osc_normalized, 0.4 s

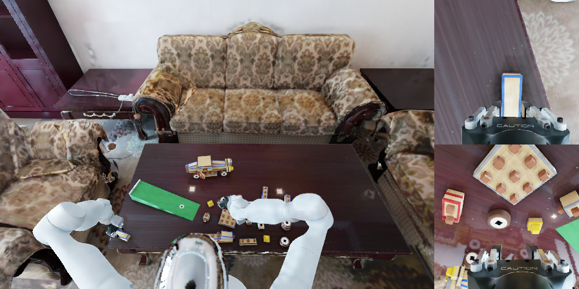R 614 -31 96, 61 34 -72, -48 88 0, 43. L 420 541 20, 0 1 -100, -95 32 0, 31. Camera -81 -59 1262, 70 4 -71, 3 -100 -3

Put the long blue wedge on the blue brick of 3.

[0.000, 0.000, 0.000, 0.000, 0.000, 0.000, 0.14, 0.004, -0.243, 0.130, 0.002, -0.004, 0.060, 1.00]
